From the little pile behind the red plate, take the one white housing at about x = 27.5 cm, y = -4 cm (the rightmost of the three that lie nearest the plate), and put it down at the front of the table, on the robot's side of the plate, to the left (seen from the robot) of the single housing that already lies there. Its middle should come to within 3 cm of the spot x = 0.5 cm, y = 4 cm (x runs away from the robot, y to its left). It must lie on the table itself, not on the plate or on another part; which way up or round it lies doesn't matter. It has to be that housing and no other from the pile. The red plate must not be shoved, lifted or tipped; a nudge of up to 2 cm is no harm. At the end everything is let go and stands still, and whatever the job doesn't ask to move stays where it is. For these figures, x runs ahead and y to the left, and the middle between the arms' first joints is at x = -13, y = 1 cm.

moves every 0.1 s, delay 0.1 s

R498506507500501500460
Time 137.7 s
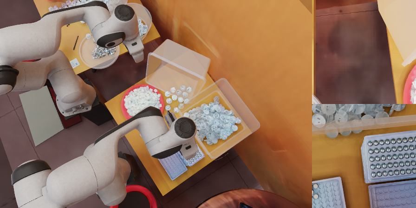C577 R523770277501600500545500411079e419685226 L470770381499600502544503410077e368685327

R497512514500501500460
R493525529500502500475
R492534539500503500500
R490539544500503499508
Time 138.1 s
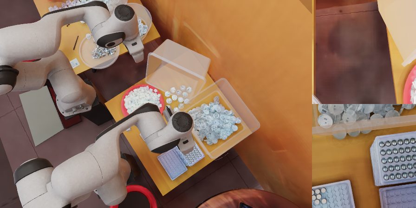C577 R520779287501600500543499410036e425683229 L470770381499600502544503410077e368685327

R491538544501504499500
R490536543501504500500
R490537543501503500500
R491536543500503500500
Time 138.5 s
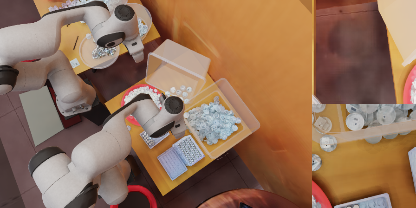C577 R515795305501600500538500408036e440680240 L470770381499600502544503410077e368685327

R491536542500504500500
R494526532
R497517521501501499500
R500506507
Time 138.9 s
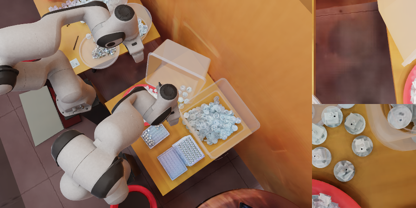C577 R512806318501600501535500406036e452679250 L470770381499600502544503410077e368685327

R499502503
hold
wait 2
R499504504499508499481
R499507507499515498481
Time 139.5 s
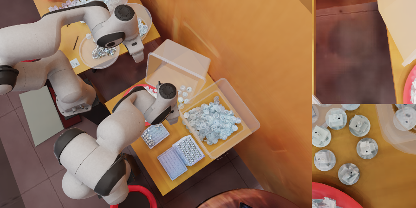C577 R512807319502600501530500404022e455680252 L470770381499600502544503410077e368685327

R498513513500523496495
R498516515500529495508
R497517517499530495500
R498515517500530495500
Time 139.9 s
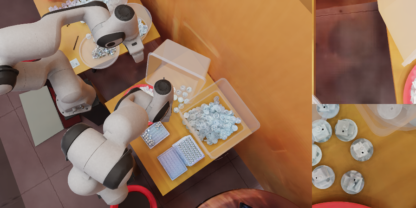C577 R510813324508600498489499401016e460681256 L470770381499600502544503410077e368685327

R499512514500524496500
R498510510500518497500
R499505506500509499500
R501501502
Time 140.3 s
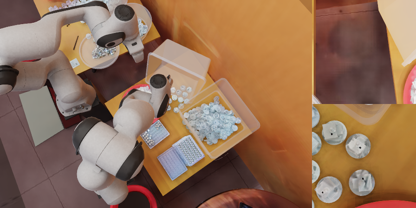C577 R509817329512599496463501407016e466683260 L470770381499600502544503410077e368685327

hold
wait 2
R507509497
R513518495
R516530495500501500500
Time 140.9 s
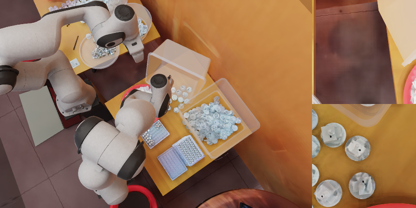C577 R512820328511599495463500407016e469685262 L470770381499600502544503410077e368685327

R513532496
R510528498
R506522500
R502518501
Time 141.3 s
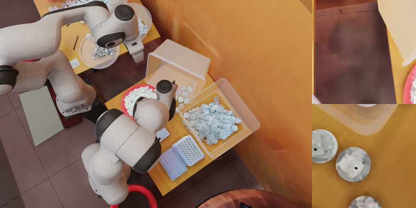C577 R516832326511599495462500408016e480690267 L470770381499600502544503410077e368685327

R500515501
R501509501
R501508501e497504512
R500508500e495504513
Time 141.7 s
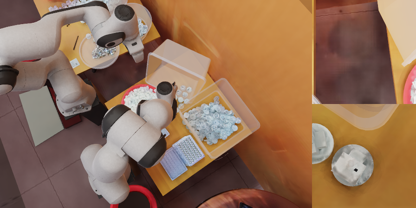C577 R517836326511599495462500408016e482693271 L470770381499600502544503410077e368685327

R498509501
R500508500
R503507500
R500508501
